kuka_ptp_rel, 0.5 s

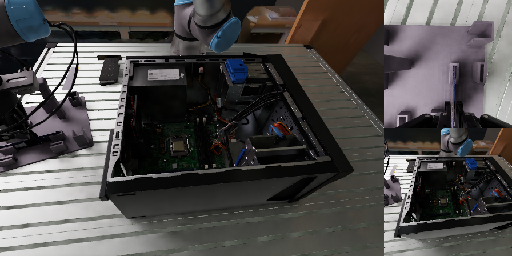R joints 30 -62 101 -128 -88 -348, 422 -456 40, 0 0 -100, 96 29 0, 12. Camera 755 -111 474, -60 13 -79, 12 99 7

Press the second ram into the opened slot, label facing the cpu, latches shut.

PTP_REL {A1 -0.05, A2 -0.09, A3 0.03, A4 -0.05, A5 -0.06, A6 -0.11}
GRIP(0.0)
